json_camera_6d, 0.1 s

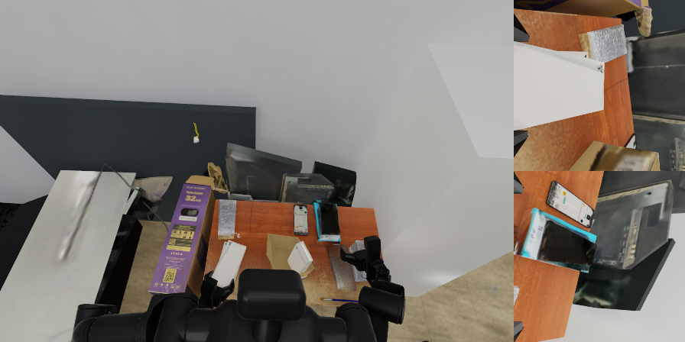R 379 284 1161, -13 -35 93, 98 -19 7, 107. L -139 432 1214, 31 -39 87, 93 30 -20, 83. Camera 1310, 1 -57 -82
{"right": {"position": [0.379, 0.284, 1.161], "rotation": [-0.154, -0.916, -0.371, 0.979, -0.192, 0.067], "gripper": 0.107}, "left": {"position": [-0.139, 0.432, 1.214], "rotation": [0.181, -0.871, -0.458, 0.934, 0.298, -0.198], "gripper": 0.083}}

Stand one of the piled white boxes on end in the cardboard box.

{"right": {"position": [0.379, 0.284, 1.161], "rotation": [-0.154, -0.916, -0.371, 0.979, -0.192, 0.067], "gripper": 0.107}, "left": {"position": [-0.127, 0.402, 1.188], "rotation": [0.235, -0.791, -0.565, 0.889, 0.410, -0.205], "gripper": 0.042}}
